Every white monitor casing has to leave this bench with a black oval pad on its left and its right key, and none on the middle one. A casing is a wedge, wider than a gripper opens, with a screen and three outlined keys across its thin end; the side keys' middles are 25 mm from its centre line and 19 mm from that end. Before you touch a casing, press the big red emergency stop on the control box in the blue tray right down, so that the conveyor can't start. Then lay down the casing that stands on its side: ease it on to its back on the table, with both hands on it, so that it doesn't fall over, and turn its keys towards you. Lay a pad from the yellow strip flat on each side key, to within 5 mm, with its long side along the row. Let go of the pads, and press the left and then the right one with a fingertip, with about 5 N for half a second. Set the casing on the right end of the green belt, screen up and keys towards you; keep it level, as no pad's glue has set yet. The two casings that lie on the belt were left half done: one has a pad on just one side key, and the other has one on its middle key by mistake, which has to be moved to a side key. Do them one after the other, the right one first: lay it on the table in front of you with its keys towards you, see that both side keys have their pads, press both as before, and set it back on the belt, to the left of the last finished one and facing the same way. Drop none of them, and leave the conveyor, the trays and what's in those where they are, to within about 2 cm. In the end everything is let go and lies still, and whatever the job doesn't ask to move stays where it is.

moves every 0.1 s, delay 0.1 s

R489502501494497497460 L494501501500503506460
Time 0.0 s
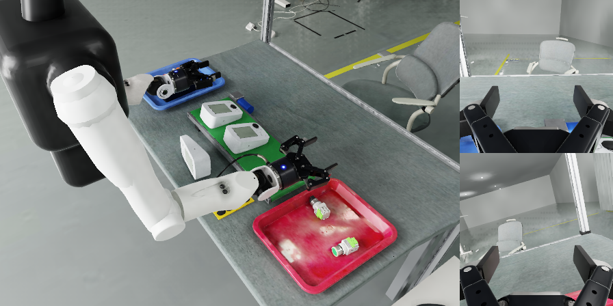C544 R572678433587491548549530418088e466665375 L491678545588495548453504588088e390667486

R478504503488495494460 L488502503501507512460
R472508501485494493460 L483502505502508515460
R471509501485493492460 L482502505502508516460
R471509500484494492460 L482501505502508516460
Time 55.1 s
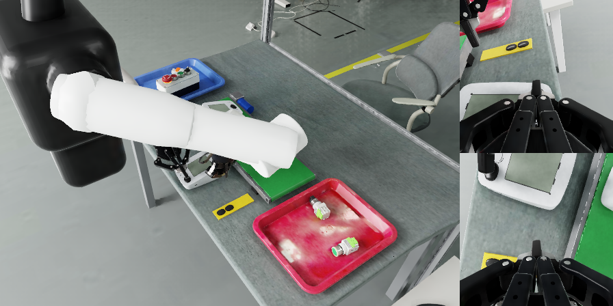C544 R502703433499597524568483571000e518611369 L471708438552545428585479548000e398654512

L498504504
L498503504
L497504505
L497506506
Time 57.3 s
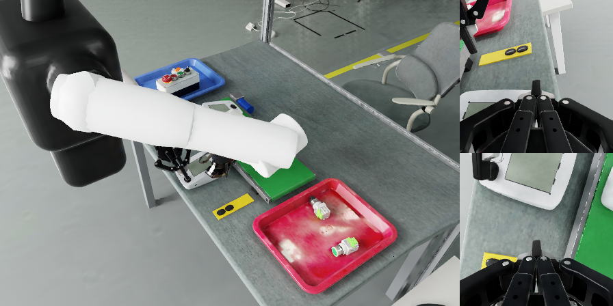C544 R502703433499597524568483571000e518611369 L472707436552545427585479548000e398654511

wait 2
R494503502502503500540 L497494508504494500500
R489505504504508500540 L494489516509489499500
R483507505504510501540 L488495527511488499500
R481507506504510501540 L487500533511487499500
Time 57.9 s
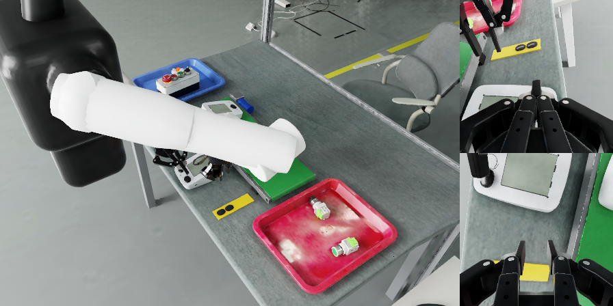C544 R500704434502596528573480565036e517614368 L472704440560550438579473555000e394654513

R486504504503505501535 L490502522506492500500
R488504503502505501521 L491502518505494500500
R490504504503507500507 L493501522507492499500
R486505504503505501500 L492503522506492499500
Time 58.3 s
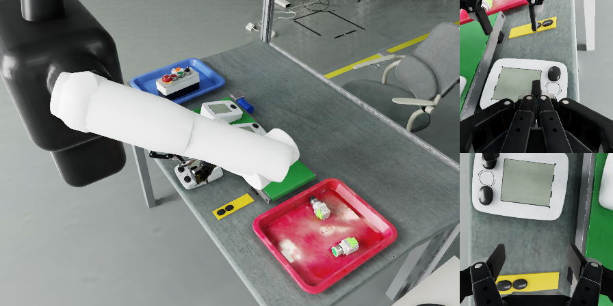C544 R495706435505595532580477556077e516618368 L469704450568555452571465562000e387652515

R490503502502503501500 L494502514504495500500
R492502503502503501500 L494502511504496500500
R494502503502504500500 L496501511504496499500
R493502502501503500500 L495502510503497500500
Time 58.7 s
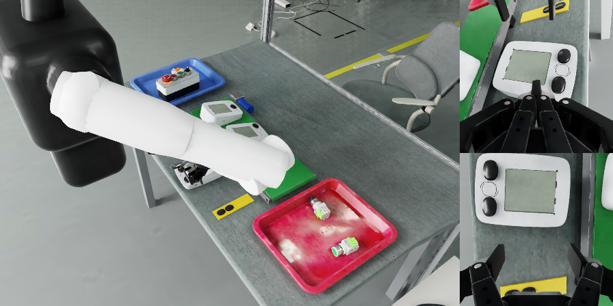C544 R492707436507594534583476550077e515622368 L467704456573557462565460565000e383651516

R493502502 L496501509502497500500
R494501503501502501500 L497501508502497500500
R495501503 L497501507502498500500
R495501502502502500500 L497501507502498500500
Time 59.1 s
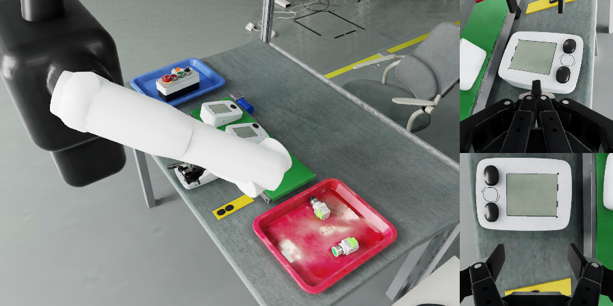C544 R491707436508593535585475547077e514624368 L466704459574558467562458566000e381650517

R495501502 L497501508503498500500
R495502501 L497501504
R497501502 L498501501
hold
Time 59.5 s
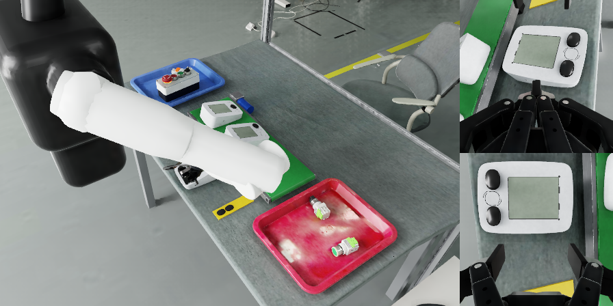C544 R490708437509593536586474545077e513625369 L465704461575559470561456566000e380650517

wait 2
R499510501 L499510500
R500520501 L499520500
R498524500 L499523498
R497523500 L500523497
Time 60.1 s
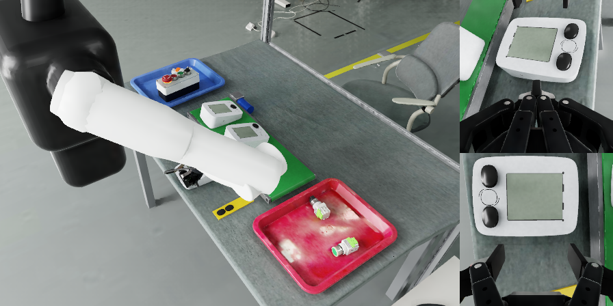C544 R490713437509593537586474545077e512628370 L465710462575559470561456566000e380651516

R495515502 L501515495
R494508504 L502506493
R496503505 L503502494
R497501504 L502501495
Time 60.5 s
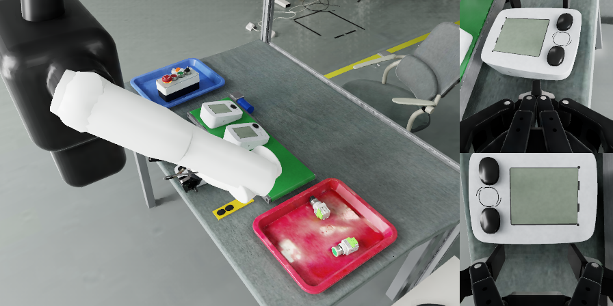C544 R488718438509593536586474545077e510631372 L466715460575559470561456566000e381653513

R498500504 L502500496
R498500504 L502500496
R497499505 L502499496
R496497506 L503498494
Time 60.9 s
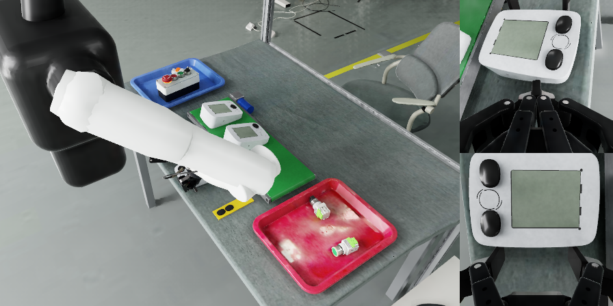C544 R488718439509593535585474545078e510631373 L466715460575559471561456566000e382654512

R495496506 L504496493
R495494507 L504493492
R495490507 L504489493
R495486508 L504486493
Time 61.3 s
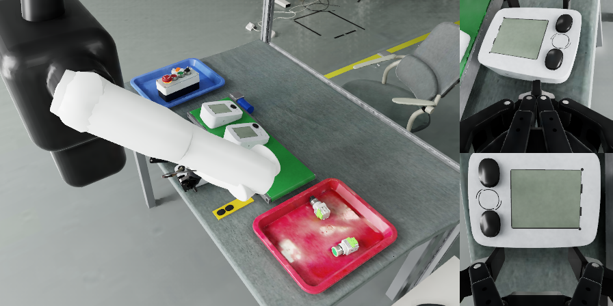C544 R488718439510594534586475545078e510631373 L466715460574561472561456566000e382654512

R495478508503499502500 L504477493
R495471508503499502500 L504470494
R496468508503499501500 L504467494498501498500
R495468508503499501500 L504468494498501498500
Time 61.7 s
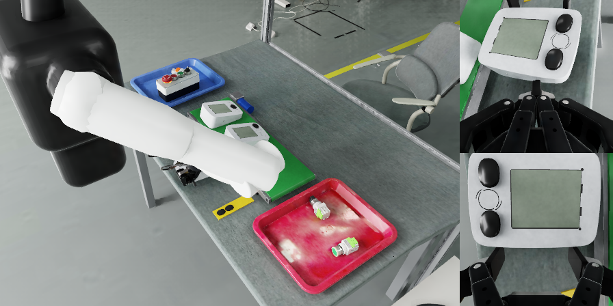C544 R488710438510594533586475545078e512628372 L466707460574561472561456566000e381652515

R495479508503499501500 L504479494498501498500
R496490509503498501500e499501498 L504489494498501498500
R495494508503498501500e498503499 L503494493498501498500
R494496507503499501500 L503494493498502498500
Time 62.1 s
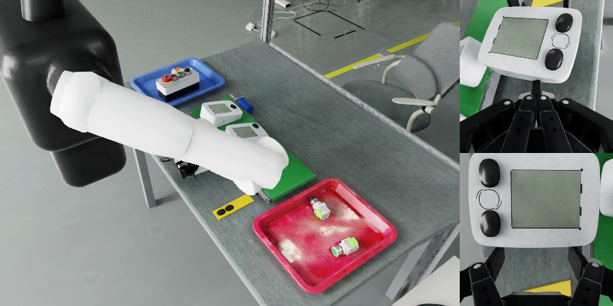C544 R488705439510594534586475545078e513625371 L466702460574561473560456567000e381651516

R494496507503499501500 L503494492498502498500
R494496506503499501500 L503494492498502498500e499503496
R494496506 L503494492498501498500
R494496506 L502495491497501498500
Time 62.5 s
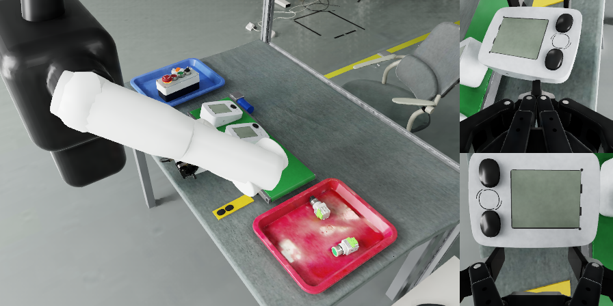C544 R488705439510593534586474544078e513626371 L466702460575561473560456566000e381651516

R494496506 L503495491498501498500
R494496506 L503494492498502498500
R494496506 L503494491498502499500
R494496506 L503494491498502499500
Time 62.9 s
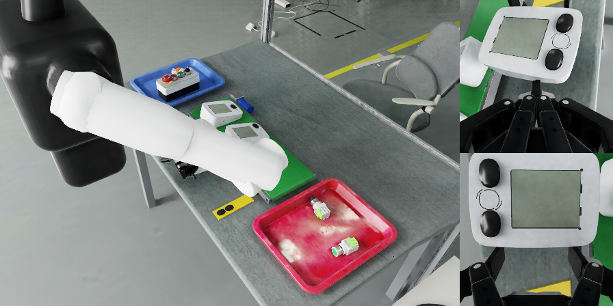C544 R488705439510593534586474544078e513626371 L466702460575561473560456566000e380651516

R495496506 L503494492497501498500
R495496506 L503494492497501498500
R494495507 L503495492498502498500
R494495507 L503495492498502498500
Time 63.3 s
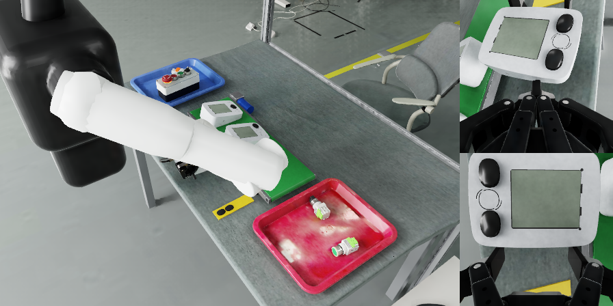C544 R488705439510593534586474544078e513626370 L466702460575561473560456567000e380651516

R494496507 L503495492498502498500
R504496496502498502500 L512494481498501498500
R514496485502497502500 L522494470498500498500
R521496479502497501500 L528492463497500498500
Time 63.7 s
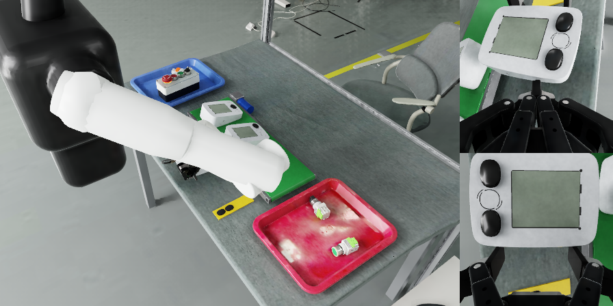C544 R490705437509593534586475545078e513624368 L469702458575561473560456567000e383653514

R522496479502498500500 L529492463497500498500
R515496486 L523492470498500497500
R515497486502498501500 L522491470498500497500
R518497483502496501500 L525492467498500498500
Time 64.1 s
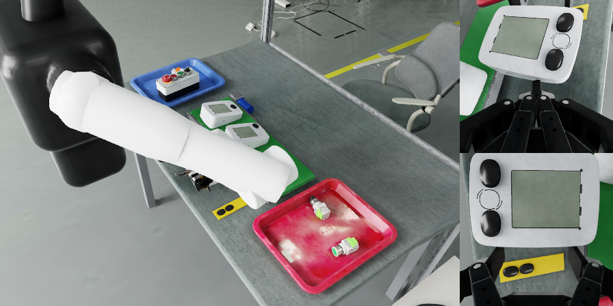C544 R500705427509593535585475547078e514618357 L477702448575561475558456568000e392659505

R515497486 L522491470497501497500
R517497488 L525491473497501497500
R522497488502497502500 L530492473498500498500
R519497492502498501500 L526490476498500498500
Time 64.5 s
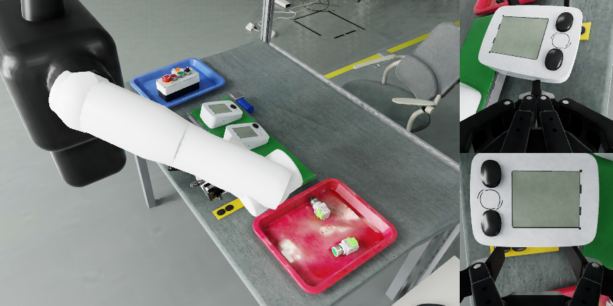C544 R508705419508593535584475549078e514613350 L486703440576561476557456570000e400661498

R521497501e499497495 L529490487498501497500
R526497509502498501500e501499502 L535492494498501498500
R521497510 L529491495
R519497516 L528491501499501497500
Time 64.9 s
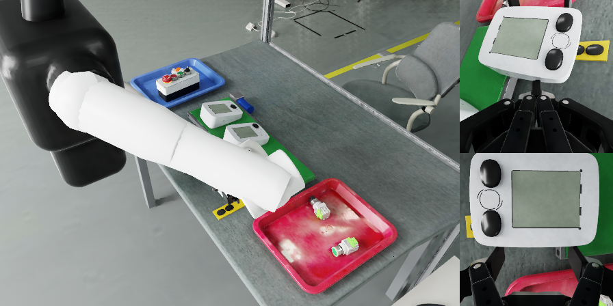C544 R520705418508593535583475550078e514611348 L497702437576561477556457570000e409661493

R522497524 L531494509
R518496523502498501500 L526493509
R517496523502498501500 L526493509
R521497525 L530494511
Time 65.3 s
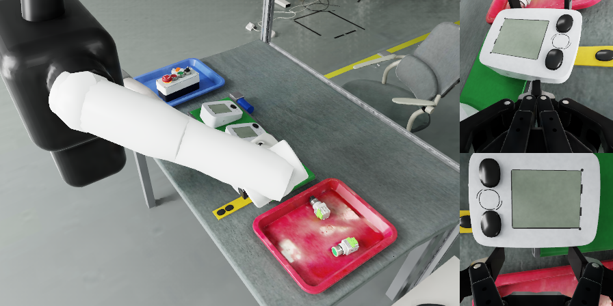C544 R530705422507594534583475550078e516611354 L507702442576560477556456570000e415659493

R517496524 L526493509
R516497523 L525493509
R518498523 L527494509
R517497523 L526493509
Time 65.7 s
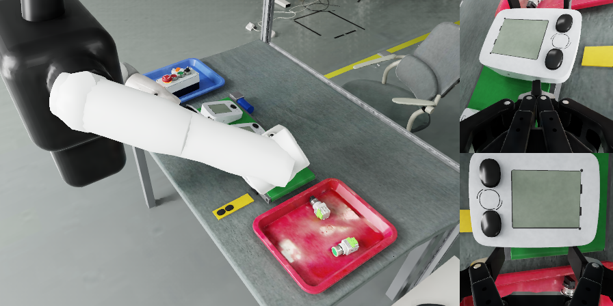C544 R539705429507594535583475550078e517612361 L516702449576560477556456570000e421656493

R510503518 L519499504
R504508514 L513504500
R499507511 L507504496
R496504508 L504500494
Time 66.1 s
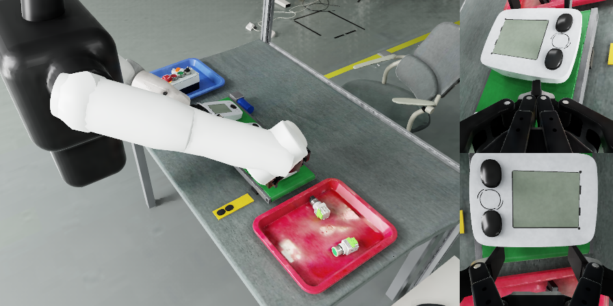C544 R545707433508593535583475550078e518613367 L522704453577560477555456570000e425654492

R495503506 L502499493
R495503506 L502499493
R495503505 L501500493
R495502504 L500500495
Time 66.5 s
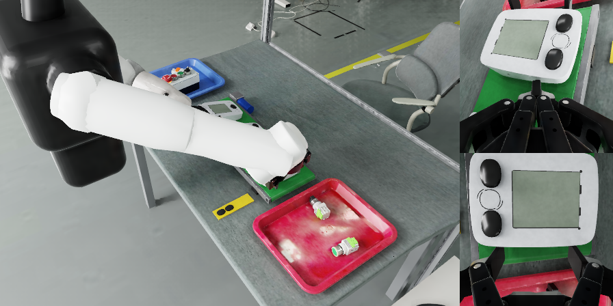C544 R546708433507593535583475550078e517614368 L523705453577560477555456570000e426654491

R496501503 L499500496e502497504
R497501502 L498500498e502497505
R499500501 L498500500
R501500499 L498499502
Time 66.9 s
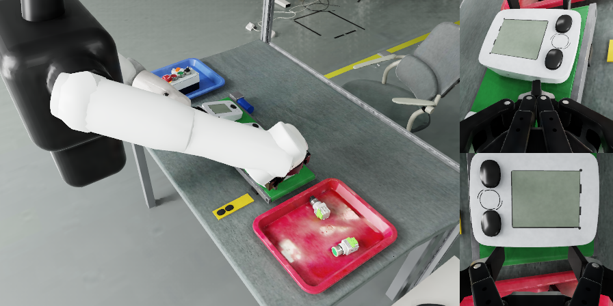C544 R545709433506593536583475550078e517615368 L522706453577559476556456570000e426653492

R503500496e502494502 L497500504
R503500495e502494502 L497501504
R504498499 L498500502
R502498501
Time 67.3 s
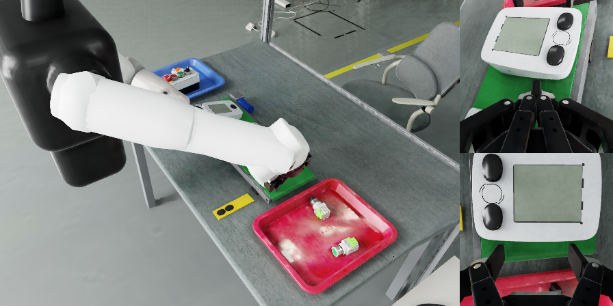C544 R546709432506593536583475551078e518613369 L521706454577559476556456570000e425653494

hold
hold
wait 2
R500491496500501501460 L489492503501501504540
R499482493499501502460 L478483507502502507540
